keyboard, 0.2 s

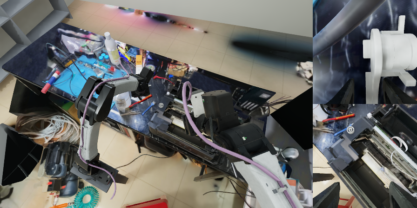R 127 501 232, -22 78 59, 94 1 34, 54. L -100 772 518, -10 91 41, 98 2 19, 32. Camera 783, 0 87 49, 100 0 0

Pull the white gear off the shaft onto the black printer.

L> x32
